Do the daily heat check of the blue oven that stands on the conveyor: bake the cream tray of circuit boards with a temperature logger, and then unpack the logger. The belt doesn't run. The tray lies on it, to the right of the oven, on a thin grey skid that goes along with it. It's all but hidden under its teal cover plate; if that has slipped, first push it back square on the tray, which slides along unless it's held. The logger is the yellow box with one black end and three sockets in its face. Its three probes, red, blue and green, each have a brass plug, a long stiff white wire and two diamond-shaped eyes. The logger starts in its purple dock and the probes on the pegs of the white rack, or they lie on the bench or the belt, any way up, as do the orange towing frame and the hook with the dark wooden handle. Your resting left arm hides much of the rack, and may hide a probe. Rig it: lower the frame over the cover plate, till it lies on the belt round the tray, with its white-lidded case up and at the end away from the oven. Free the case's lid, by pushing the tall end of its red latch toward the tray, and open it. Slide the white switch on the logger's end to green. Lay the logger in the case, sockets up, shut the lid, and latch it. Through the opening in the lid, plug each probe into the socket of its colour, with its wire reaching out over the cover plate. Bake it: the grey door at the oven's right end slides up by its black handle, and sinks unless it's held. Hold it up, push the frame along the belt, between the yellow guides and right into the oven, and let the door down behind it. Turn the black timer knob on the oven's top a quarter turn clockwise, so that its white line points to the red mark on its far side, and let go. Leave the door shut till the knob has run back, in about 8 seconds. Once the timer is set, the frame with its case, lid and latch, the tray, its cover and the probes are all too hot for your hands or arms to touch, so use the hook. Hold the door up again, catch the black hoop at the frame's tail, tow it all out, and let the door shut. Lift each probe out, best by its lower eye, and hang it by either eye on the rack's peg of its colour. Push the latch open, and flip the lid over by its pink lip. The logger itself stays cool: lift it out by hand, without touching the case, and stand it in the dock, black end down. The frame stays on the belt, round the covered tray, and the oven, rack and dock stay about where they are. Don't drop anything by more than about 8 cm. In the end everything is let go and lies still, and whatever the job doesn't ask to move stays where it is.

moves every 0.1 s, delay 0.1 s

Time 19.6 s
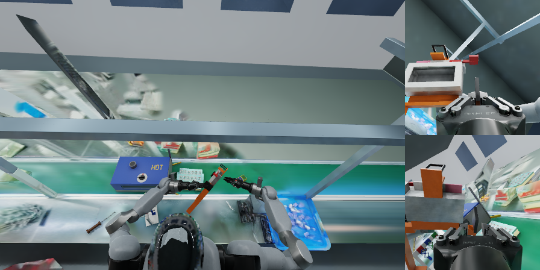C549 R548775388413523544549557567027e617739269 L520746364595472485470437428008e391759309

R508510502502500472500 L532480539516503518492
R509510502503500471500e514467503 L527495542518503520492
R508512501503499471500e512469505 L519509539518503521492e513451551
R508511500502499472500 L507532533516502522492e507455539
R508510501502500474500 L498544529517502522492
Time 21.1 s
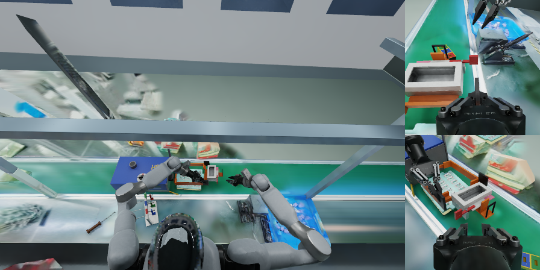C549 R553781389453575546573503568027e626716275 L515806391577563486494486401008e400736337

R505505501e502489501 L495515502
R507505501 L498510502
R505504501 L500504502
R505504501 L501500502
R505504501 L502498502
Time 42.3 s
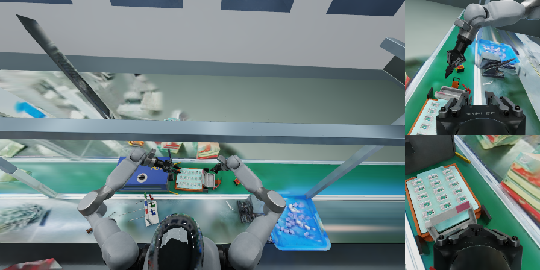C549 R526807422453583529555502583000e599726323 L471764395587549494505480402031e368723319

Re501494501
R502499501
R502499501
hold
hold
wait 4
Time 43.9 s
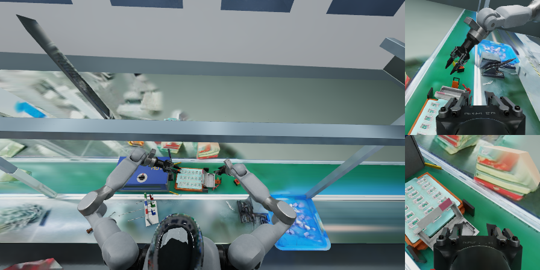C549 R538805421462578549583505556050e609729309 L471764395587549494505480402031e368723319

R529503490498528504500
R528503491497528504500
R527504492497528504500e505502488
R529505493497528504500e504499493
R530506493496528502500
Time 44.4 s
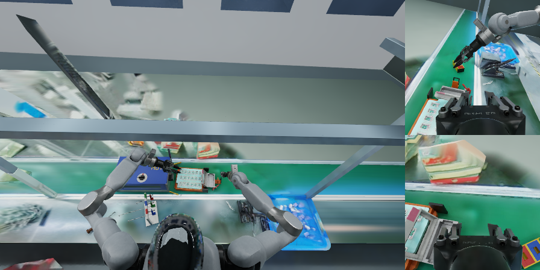C549 R556807416489578561599514500053e613733298 L471764395587549494505480402031e368723319

R528507493496529501500
R524508494495528501500
R523510494495528501500
R526510496495529500500
R526512494494529500500
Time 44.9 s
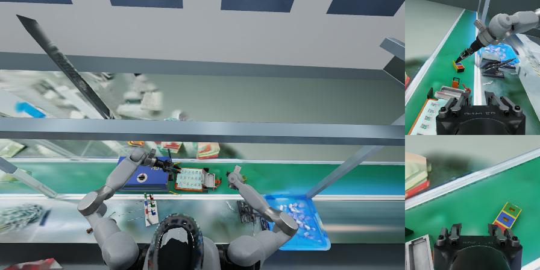C549 R571811412520584551584512447053e608739301 L471764395587549494505480402031e368723319

R525512496495528499500
R525511497495527498500
R520510498495523498500
R516508499496519498500
R511506500498513498500
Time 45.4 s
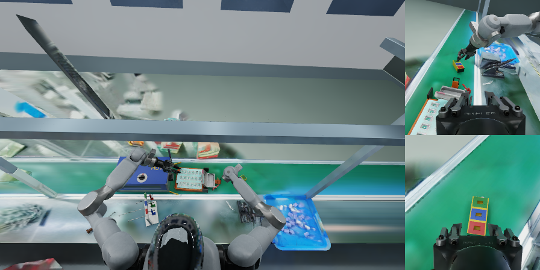C549 R582816409540586531555504417053e600744308 L471764395587549494505480402031e368723319

R507504500499508499500e496493511
R504502500499503500500e501491507
R504499502
R502500501
hold
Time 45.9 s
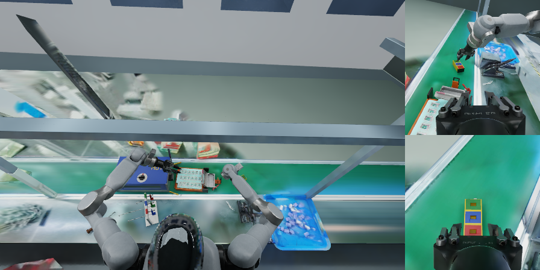C549 R584817409544586525547502412053e598743312 L471764395587549494505480402031e368723319

hold
R506513504
R512524508
R514529506
R512527505
R509521504
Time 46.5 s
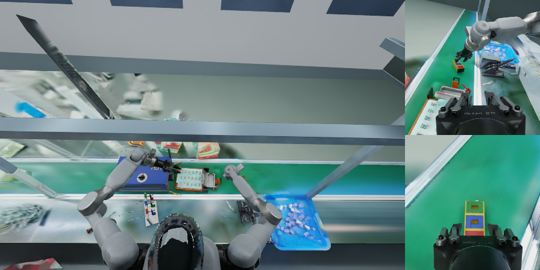C549 R589825412544586526547503412053e596744313 L471764395587549494505480402031e368723319

R507516502
R503508500e500496503
R500504499e501495503
R501499502
hold
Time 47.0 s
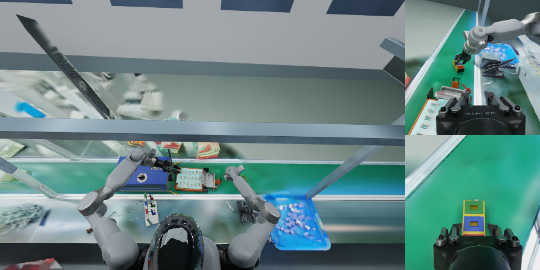C549 R591830413544586525547502412053e595744314 L471764395587549494505480402031e368723319

hold
hold
hold
R499500500500500500460
R499500500500500500460
R500500500500500500460
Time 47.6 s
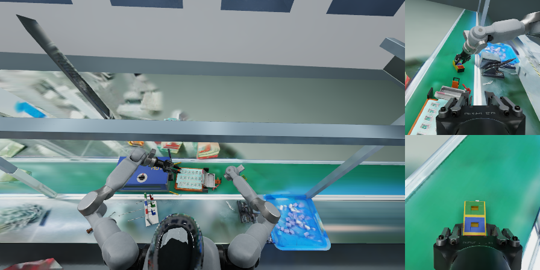C549 R591830413544586525547502412046e595744314 L471764395587549494505480402031e368723319

R500500500500500500460
R500500500500500500460
hold
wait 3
R499487499 L511507500499499500468
R499474499501500499490 L523513499499499500468
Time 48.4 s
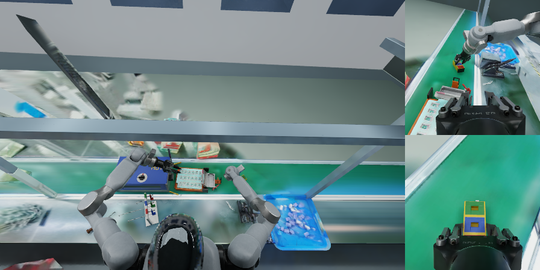C549 R591829412544586524547501412046e597743313 L472765396587549496507480402020e369724320

R494470498504494495490 L535518496500501499480
R488474494507488491490 L539519496
R480484485508482488490 L533518496
R476489481509479485490 L526514496
R472490480509478485490 L516510498
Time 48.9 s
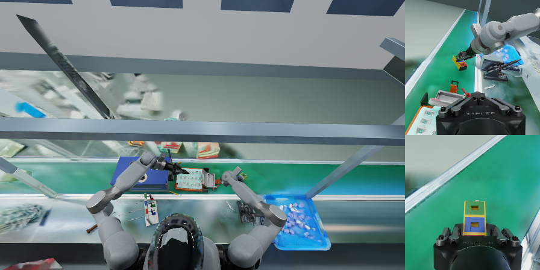C549 R587817410551575542562501422046e602741308 L487773394588548495506480402000e373729322

R469490480509477485490e514495486 L512507498
R469488481510478485490 L505504499
R469489481509478485490 L502502499
R467490481509478485490 Le499494502
R468489482509479484490 Le499494502
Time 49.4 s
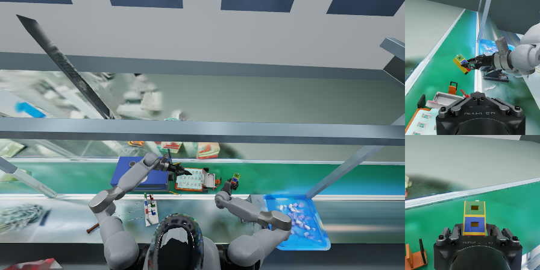C549 R571810402545546576588488455046e608740300 L491775393588548495506479402000e375730323

R466489482509479484490
R465489483509479484490e503508484
R464489484509479485490e503509483
R464490484509480485490
R463487486509480484490
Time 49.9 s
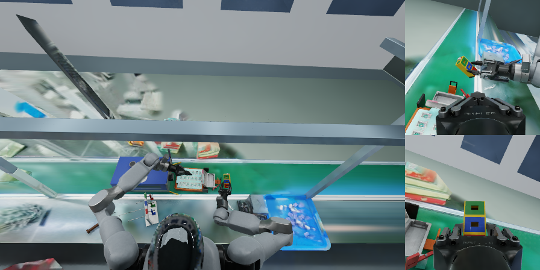C549 R552802395521520596592464487046e610741295 L491775393587548495506479402000e375729324

R461488487509479484490
R460485489510479485490e504502490
R460485490510480485490e503502490
R460486490510481484490 Le499494502
R457484492510480484490 Le499494502
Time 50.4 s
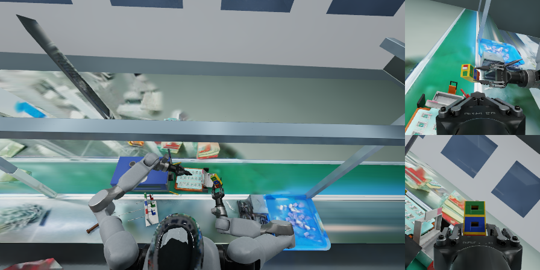C549 R532796390489503599580441511046e611741293 L491775393588548495506479402000e375729324

R457483494510481485490
R459483495510482486490
R465486496508485488490e501495504
R471487498507487491490e501496503
R482490499505492495490
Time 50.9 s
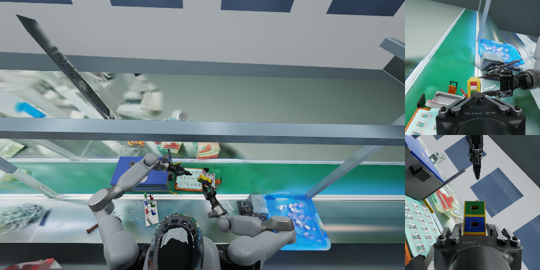C549 R511790388457496590556420523046e611737297 L491775393587548495506479402000e375728324

R489493500503496497490
R494496500501498498490
R497496500
R499495500
R499497500
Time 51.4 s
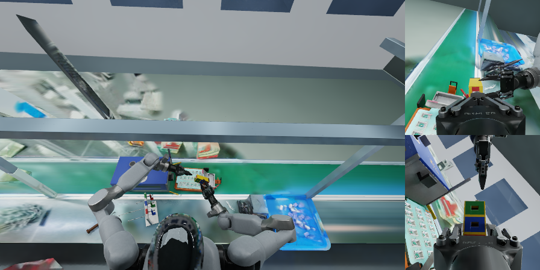C549 R507788388452496588550417524046e611736298 L491775393587548495506479402000e375728324

R499497500
R499497500
R499497500
R499497500
R499497500
R499497500
R499497500
R499498500
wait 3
L508505500
L515509501499500501500
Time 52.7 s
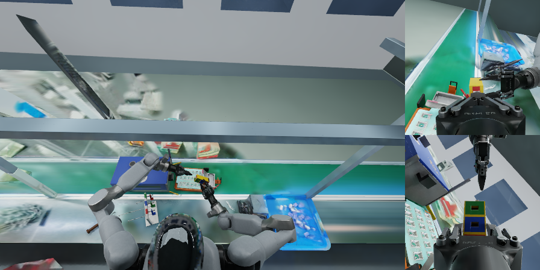C549 R507787388452496587550417524046e611736298 L491775394587548496506480402000e375728325

L516510498
L512508499
L507507500
L506507498
L500508498
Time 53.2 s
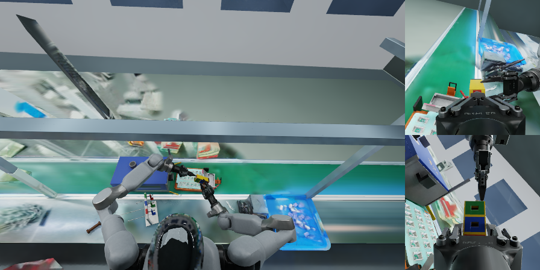C549 R507787388452496587550417524046e611736298 L497779393587549495506479402000e378730326

L497510497
L496510498
L495509498
L495508498
L496508497
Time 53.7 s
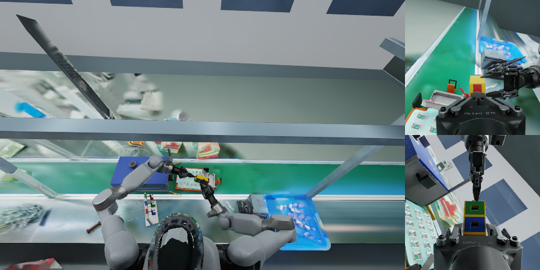C549 R507787388452496587550417524046e611736298 L496782393587549495506479402000e378731325

L497506498
L498504499
L491495500
L484487501
L485485503
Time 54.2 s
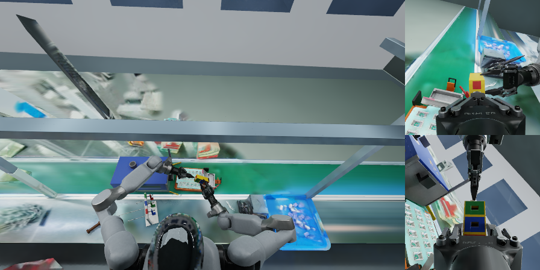C549 R507787388452496587550417524046e611736298 L493782392587549494506479402000e377731325

L492486502
L497493500
L499496500
L501498499
L501498499
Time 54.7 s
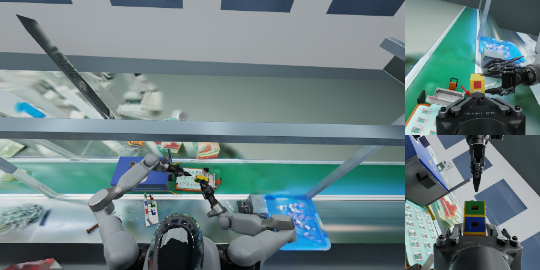C549 R507787388452496587550417524046e611736298 L490778393587549495506479402000e374728324

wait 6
R505506506495505504490 L487500501495495504500
R509512512489509507490 L474501501490491509500
R510517514484512510490 L459500502487487513500
R511518516481515512490 L454500500485485516500
R510518516480515513490 L444502499487483518500
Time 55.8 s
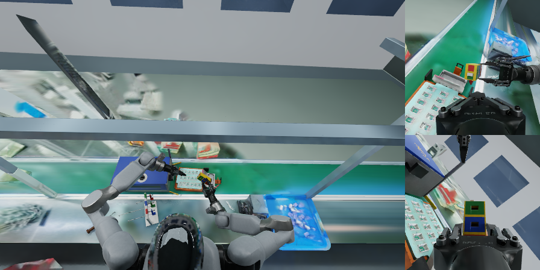C549 R513794394469510595566431529046e609740298 L474778394577564499529464411000e368717320

R508516515481515514490 L440502498490483519500
R509516516481516514490e490517496 L427507495494481521500e483396485
R508515515480516514490e489517497 L419508494496479522500e488405476
R508514514480516514490 L414506492501478520500e483432460
R508512515481516513490 L417505490506480518500e480460450
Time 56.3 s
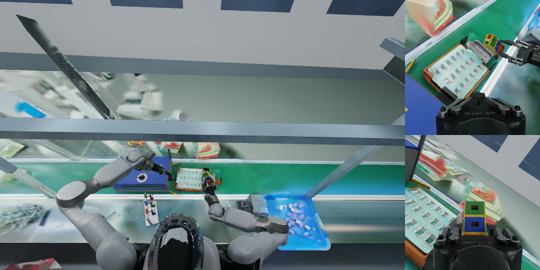C549 R519804401490537593587458526046e605746298 L447778395556582513561470427000e359687313

R508512515481516513490 L431504486510483512500
R509513516481516513490 L441503485514485508500
R509512516481516513490 L442503484518484504500
R510510517481516513490 L445502484521483501500
R509508515484515511490 L450501485523484497500
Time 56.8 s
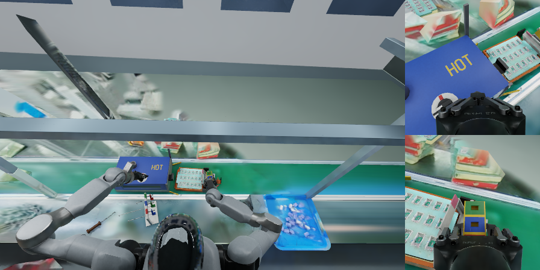C549 R525812408502570571599491505046e598751303 L404780392529579554588501452000e347694273

R508507514486513509490 L454500487523485495500
R504512508490509507490e494492517 L458500488522485493500e521537427
R504514508494506505490e499489515 L461499489522486493500e522519442
R503516503497502501490 L466502489518488494500
R501515500 L472504491514490494500
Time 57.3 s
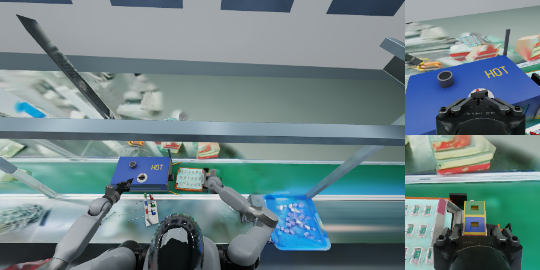C549 R528818413504580560599502490046e594750310 L383778388519547586597504477000e351717237

R496510498 L480504495508494496500
R497506497e503492505 L487504497505496498500
R498502498e504491506 L494500499503498500500
L497504498
L498501500
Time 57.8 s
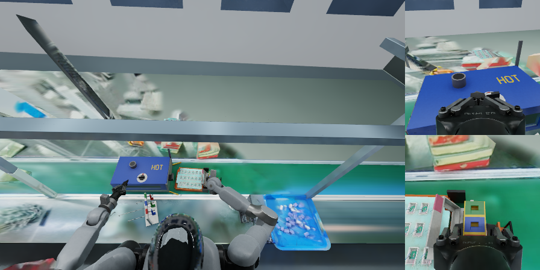C549 R528820412504580559600502490046e594748311 L378779386515538591599501483000e355721230

R497501499
R497501499
R498500499
hold
R498500499
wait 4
R499505500
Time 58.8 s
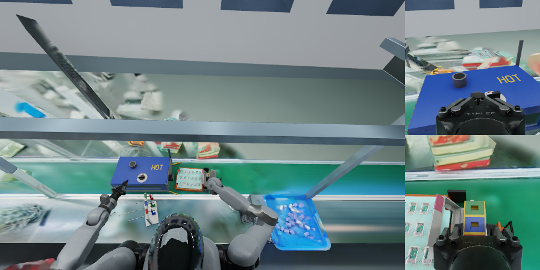C549 R528820412504580559600502491046e594748311 L377779386515538591599502484000e355721230

R499509500
R501510498
R501509496
R500506495e502495503
R501503495e503493504
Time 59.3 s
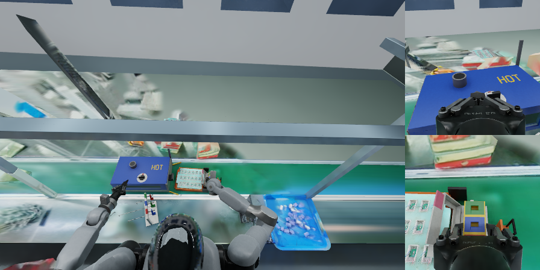C549 R527823411504580559599503490046e594748311 L377779386515538591599502484000e355721230

R501502498496500500490
R501503500493500500490
R501505502493500499490
R501506502493500500490
R501507502496500500490e498491511
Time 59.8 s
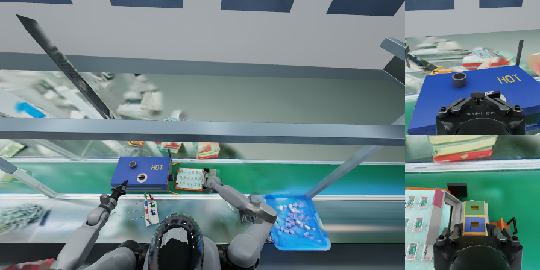C549 R527824411503585552600502491046e593746314 L377779386515538591599502484000e355721230

R501508502e500490509
R501506500
R501505500
R501506501
R501505501
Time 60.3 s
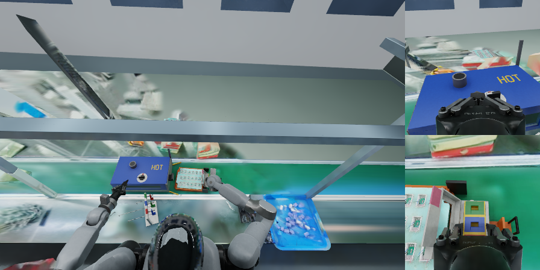C549 R527827412503586550600502491046e593744317 L377779386515538591599502484000e355721230

R501503500e500496504
Re500496504
hold
hold
hold
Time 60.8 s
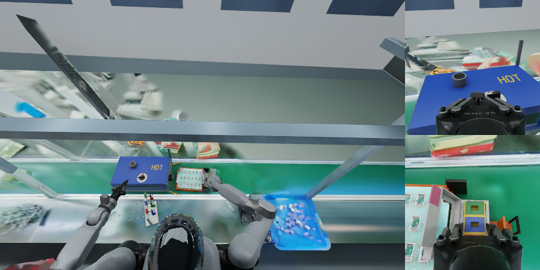C549 R527828412503586550600502491046e593743317 L377779386515538591599502484000e355721230

R501501501500500500514
R501500500500500500509
R500487493500500500507
R500476486
R492466491502500500500e508488502
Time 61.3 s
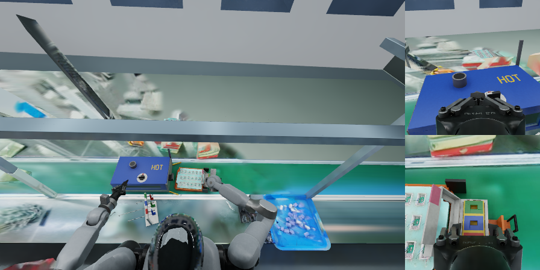C549 R527823409503586550599502490054e594742318 L377779386515538591599502484000e355721230

R487464496503500500500e503489506
R476462502506499500500
R468461505509499500500
R462476506509499500500
R463492505509499500500
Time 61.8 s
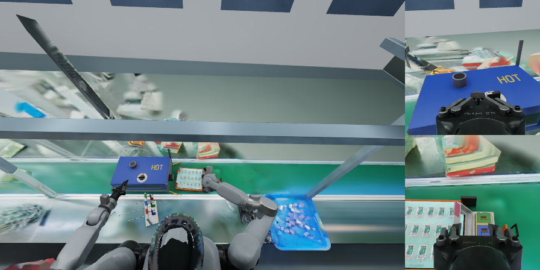C549 R515805412504579561599503490054e592740321 L377779386515538591599502484000e355721230

R475506501505500500500
R486511498502500499500
R497507500
R500505498
R502503499
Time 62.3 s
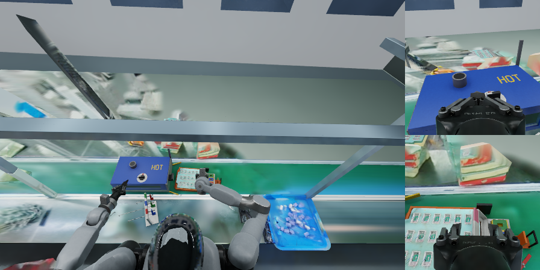C549 R508806413504576565600503491054e586742324 L377779386515538591599502484000e355721230

R502503499
R501503499
R500502499
hold
hold
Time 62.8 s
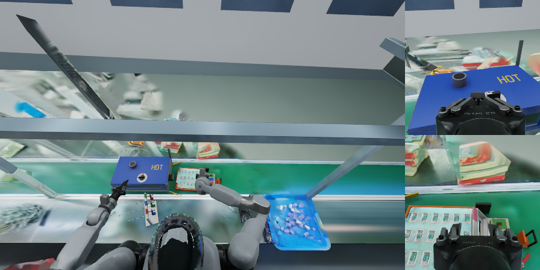C549 R508807412504576565600502491054e586743323 L377779386515538591599502484000e355721230

hold
R500500500500500500460
R500500500500500500460
R500500500500500500471
R500500500500500500490
R501508500
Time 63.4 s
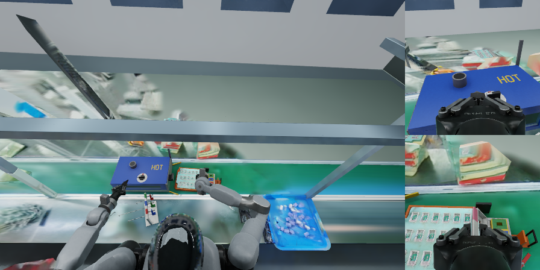C549 R508807412504576565600502491015e586743323 L377779386515538591599502484000e355721230

R502516499
R502518498
R501514499
R502506500
R504503499
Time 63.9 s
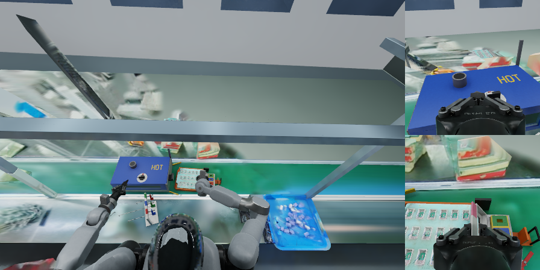C549 R509813412504576565600502491015e587744322 L377779386515538591599502484000e355721230

R513497499
R520493499
R525493500
R526494500
R526498500
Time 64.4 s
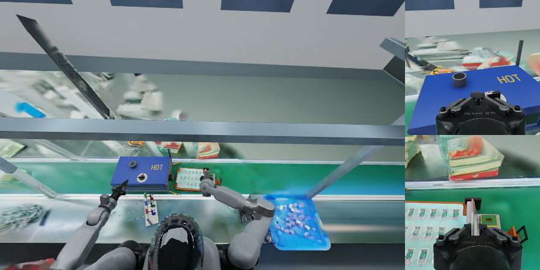C549 R518812411505576565600502491015e592742319 L377779386515538591599502484000e355721230

R526502500
R525507499
R524511498
R522510498e512502485
R523508498e511502485
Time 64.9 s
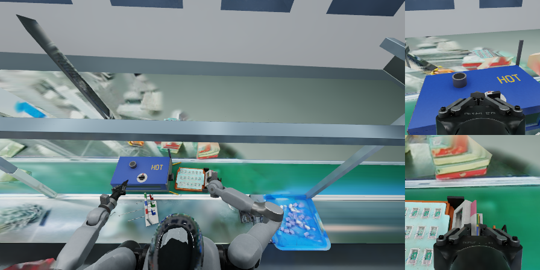C549 R531815411504576565600502491015e601739312 L377779386515538591599502484000e355721230

R518504499
R512500499
R504498496
R501498493
R496497481
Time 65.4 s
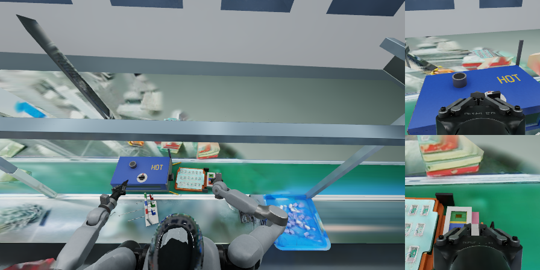C549 R536816409504576565600502491015e604739307 L377779386515538591599502484000e355721230

R493497470
R481501463
R473505462
R473506469e492518494
R476506477e491517494
